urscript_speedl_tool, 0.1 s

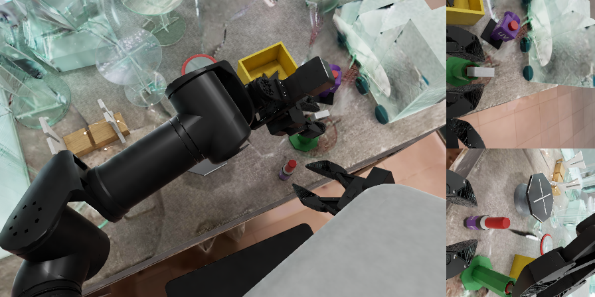R 177 761 175, -65 57 50, 61 0 79, 49. L 206 696 291, 70 69 19, 27 0 -96, 33. Camera 836, 0 95 30, 100 0 0

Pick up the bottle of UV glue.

speedl(in_tool([-0.003, 0.000, 0.084, 0.06, -0.01, -0.08]), a=5) # right
rq_move(117) # right
speedl(in_tool([0.000, 0.000, 0.000, 0.00, 0.00, 0.00]), a=5) # left
rq_move(165) # left
